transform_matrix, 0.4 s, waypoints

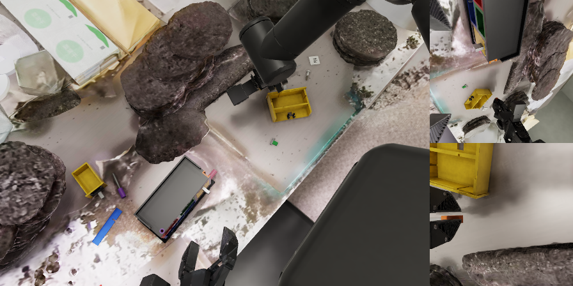R 395 -412 73, 13 -42 -90, 93 -27 26, 12. L 209 43 195, 49 -74 -47, -31 -65 70, 108. Camera 178 68 946, 22 -23 -95, -72 -69 0
right matrix: 0.355 0.925 0.133 0.395 0.867 -0.273 -0.416 -0.412 -0.349 0.264 -0.899 0.073; gripper: 0.012
left matrix: 0.816 -0.315 0.485 0.209 0.191 -0.645 -0.740 0.043 0.546 0.696 -0.466 0.195; gripper: 0.108

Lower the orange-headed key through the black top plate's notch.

right matrix: 0.611 0.689 0.389 0.372 0.791 -0.544 -0.280 -0.309 0.019 0.479 -0.878 0.130; gripper: 0.000
left matrix: 0.816 -0.315 0.485 0.209 0.190 -0.646 -0.739 0.043 0.546 0.695 -0.467 0.195
